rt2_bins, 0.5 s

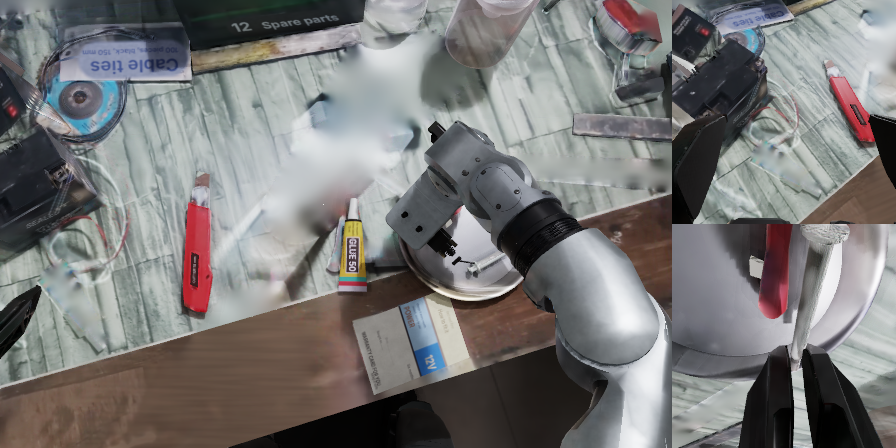R 365 -145 37, 17 -20 -96, 72 69 -2, 6. L 219 290 190, 75 -28 -59, -32 -95 5, 82. Camera 159 1 713, 22 -1 -98, 3 -100 1

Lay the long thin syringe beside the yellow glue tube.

0 128 129 129 128 128 128 255 128 128 128 128 128 128 0
